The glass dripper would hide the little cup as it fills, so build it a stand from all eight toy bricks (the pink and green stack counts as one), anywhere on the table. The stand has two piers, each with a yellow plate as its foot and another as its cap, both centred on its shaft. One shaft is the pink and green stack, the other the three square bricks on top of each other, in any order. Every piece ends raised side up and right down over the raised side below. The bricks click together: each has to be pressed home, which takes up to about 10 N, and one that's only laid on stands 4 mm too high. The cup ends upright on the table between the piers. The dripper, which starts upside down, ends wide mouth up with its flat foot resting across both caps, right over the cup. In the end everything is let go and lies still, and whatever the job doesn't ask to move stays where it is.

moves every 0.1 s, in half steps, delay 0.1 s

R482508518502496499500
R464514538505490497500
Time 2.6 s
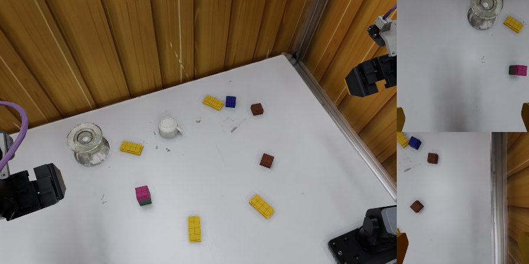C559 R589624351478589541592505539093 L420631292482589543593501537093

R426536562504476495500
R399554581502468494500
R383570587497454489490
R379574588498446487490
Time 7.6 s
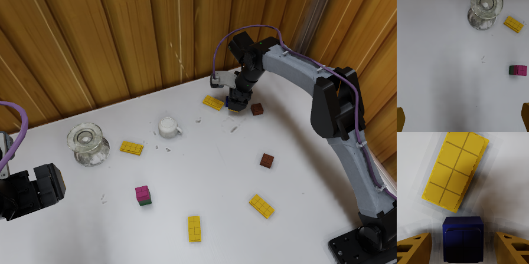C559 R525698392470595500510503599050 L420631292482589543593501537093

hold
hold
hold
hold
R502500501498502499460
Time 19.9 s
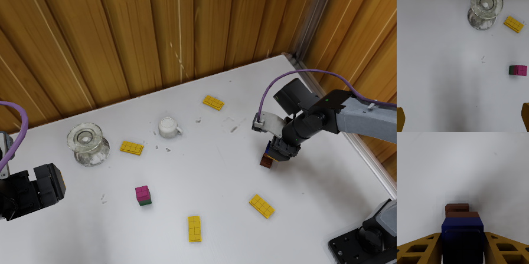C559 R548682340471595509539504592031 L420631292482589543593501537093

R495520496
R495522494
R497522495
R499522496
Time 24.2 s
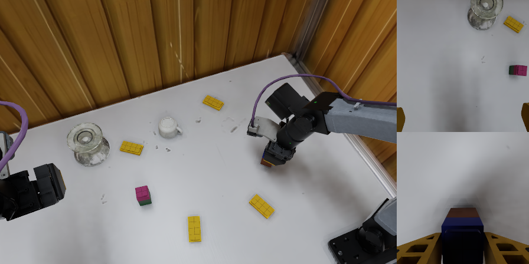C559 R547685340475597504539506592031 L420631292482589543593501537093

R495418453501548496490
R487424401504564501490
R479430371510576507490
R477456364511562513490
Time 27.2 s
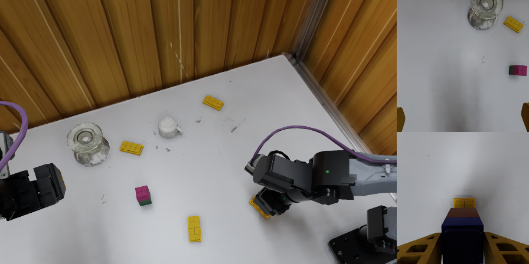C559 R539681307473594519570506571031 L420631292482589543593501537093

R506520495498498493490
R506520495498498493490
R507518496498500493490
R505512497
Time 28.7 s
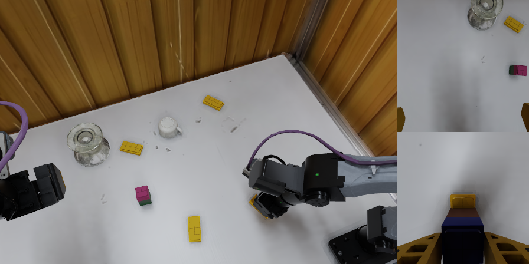C559 R539686306479596517570503571031 L420631292482589543593501537093

R514514494496498491490
R517516492495498490490
R519518491495498490490
R517518490495498490490
R519518491495498490490
R517518490495500490490
R517518490495498490490
R517518490495498490490
R517518490495498490490
R517516490495498490490
R517516492495500490490
R517516492495498490490
R515516492494498492490
R515516492494498492490
R515516492494498492490
R517516492495498490490
R517516492495498490490
R517516492495498490490
R515516492494498492490
R515516492494498492490
R515516492494498492490
R510494495495498490490
R504474499495498490490
R500454500495498490490
R500436500495498494490
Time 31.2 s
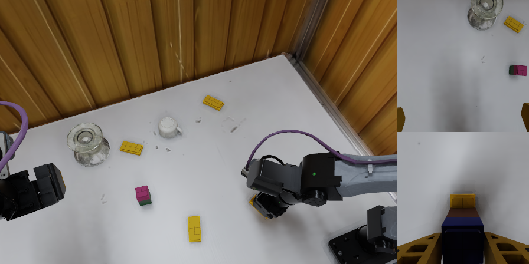C559 R539685306482597516570501571031 L420631292482589543593501537093

R487426530498506501490
R476426560498514506490
R461440607502532509490
R449458639504544509490
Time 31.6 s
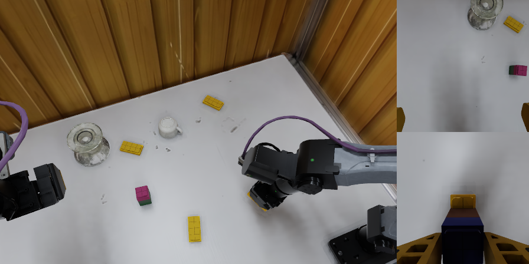C559 R534677317483597518578502563031 L420631292482589543593501537093

R444480652505548512490
R438488657508550515490
R446504630510540515490
R449514610514532517490
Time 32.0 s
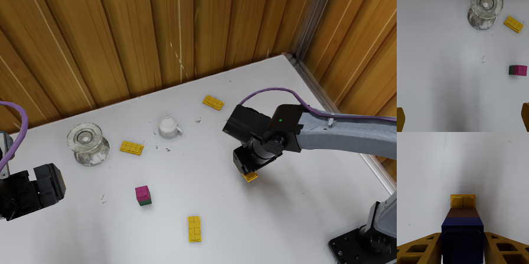C559 R528681335487597521589502545031 L420631292482589543593501537093

R467512570513520514490
R476504547511514512490
R481490536511510512490
R487494532509508511490
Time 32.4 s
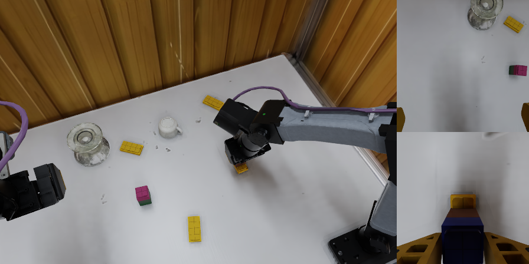C559 R526686340487596523592503539031 L420631292482589543593501537093

R492498527508506507490
R498504522505506504490
R500504521505506504490
R501502519505506504490
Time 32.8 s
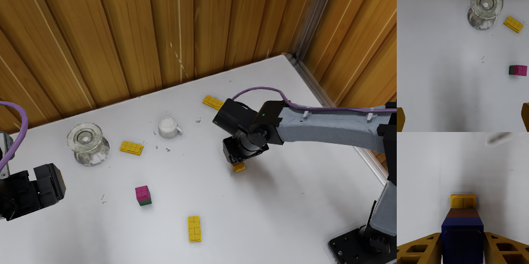C559 R525686341485596524592504539031 L420631292482589543593501537093

R501502519505504504490
R503502520505504504490
R503502520505504504490
R501502519505504504490
R501502519503504503490
R503502520503504503490
R503502520503504503490
R501502519503504503490
R503502520503504503490
R503502520503504503490
R503502520503504503490
R503502511502504501520 L513512512501496498500
R506500502501502498520 L525524522499492496500
R505482504500502500517 L561550542495494490495
R500458508 L582568555491494487495
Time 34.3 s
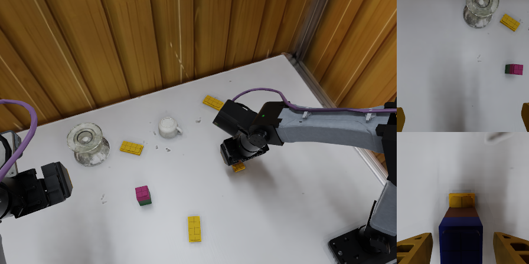C559 R526687341486596524592504539049 L425635295486590541593498536092

R501434511 L600582566485498487482
R500410508502502501500 L602590571481498486484
R513384506498514506500 L597602576478500489475
R530364503495524511500 L593612575477500493483
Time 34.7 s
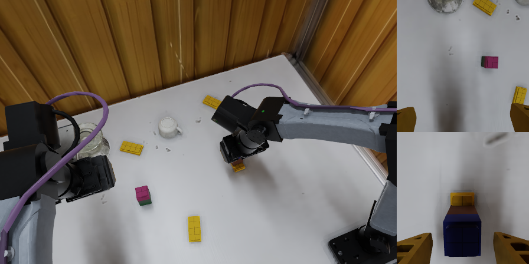C559 R525680341487597523593503537049 L448652305498596528595494529062

R571360506494538519500 L581622565480502498483
R606356516494548529500 L572632560480504503492
R638378519495554532500 L546628542484502504495
R655410511494552529500 L528620531488502507500
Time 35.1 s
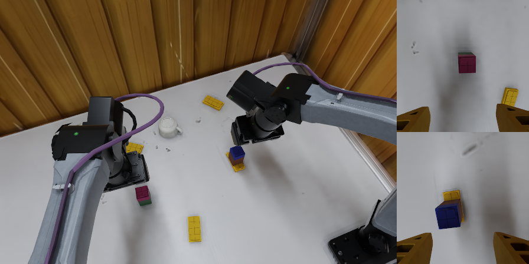C559 R537663346482595526597514518049 L460671311501599515597495525050

R642446499491542523500 L508594515492500506500
R620460495493534519500 L502572509496498505500
R585466495496522515500 L498550501498498506500
R564468496498514514500 L497540497496498505500
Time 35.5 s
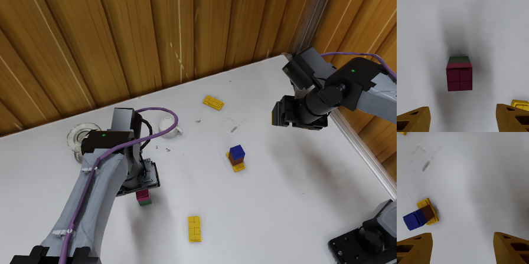C559 R559659348481594527598521494049 L461683312500599511597497524050

R543468494501508513500 L497528495496498505500
R531470492502504509500 L497520497496500505500
R519472491502500507500 L497516495494500505500
R511472491504498507500 L498514493494500505500
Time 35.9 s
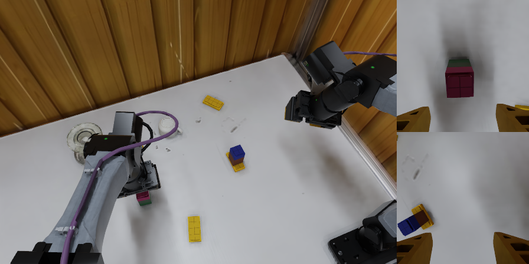C559 R564658349481594528597523488049 L461685312500599512597497525050

R509474490504496507500 L498514493494500505500
R509472490504496507500 L498514493494500505500
R509472492505496506500 L498512493494500505500
R509472492505498506500 L498510493
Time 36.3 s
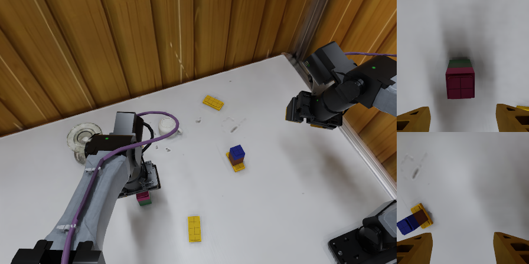C559 R564657349479594528596524489049 L461686312499599510597499524050

R506474493505498506500 L499504496
R503482497 L499502498
R500490500
R498496501
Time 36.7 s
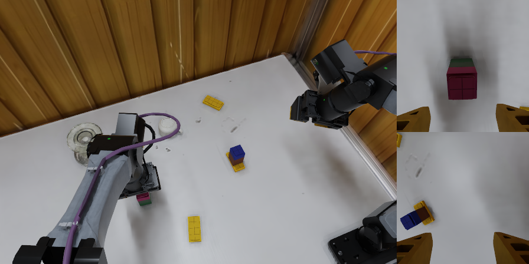C559 R565655347478593528596526490049 L460686311498599510597500525050

R497496503
R498496506
R498496506
R498494506
R498496506
R499496504
hold
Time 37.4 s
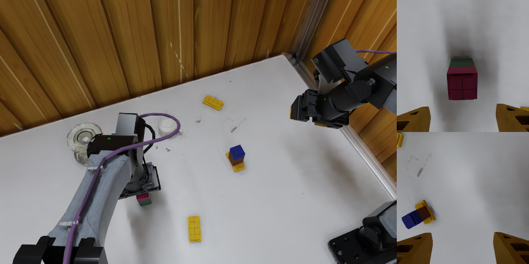C559 R565654347477593528596526490049 L460687311498600510597500525050

hold
L500508506502500501500
L499516510504500499500
L499526512
L499530512
L498536514
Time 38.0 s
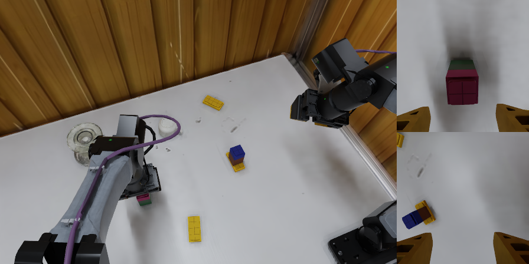C559 R565654347477593529596526490049 L460690312498600509597500525050

L499542512506500500500
L500542508
L498540508504500499500
L499530510
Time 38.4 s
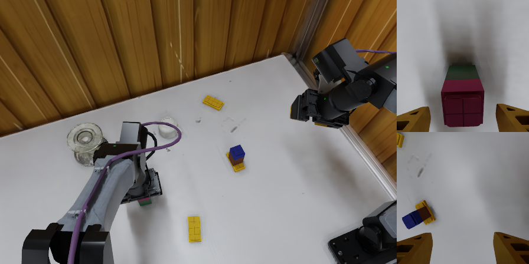C559 R565654347477593529596526490049 L460696311498600509597500525050

L499522510
L498516506502500501500
L499512504
L499508504
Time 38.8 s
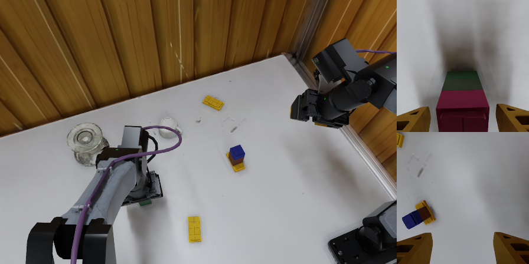C559 R565654347477593529596526490049 L460699311498600509597500525050

L499504502
hold
hold
hold
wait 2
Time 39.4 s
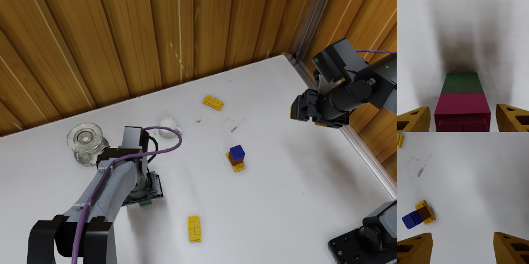C559 R565654347477593529596526490049 L460700312498600509597500525050

hold
hold
hold
L499498502500500500460
